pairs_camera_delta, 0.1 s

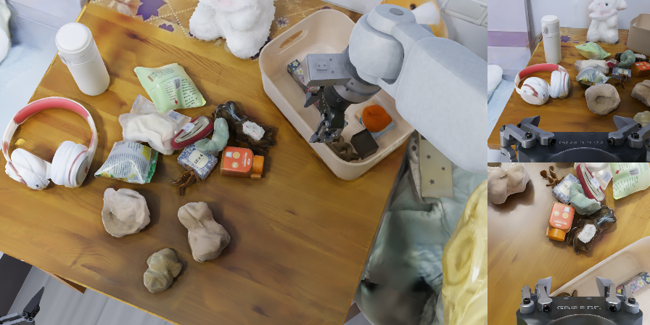R 115 -69 1102, -25 28 93, -11 -96 26, 63. L -355 177 968, 24 -53 81, 96 27 -10, 102. Camera 1156, 0 -35 -94

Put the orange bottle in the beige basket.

R: position x=-23 y=+11 z=-1 rotation rx=-0.9 ry=-1.4 rz=+3.2 grip=+1
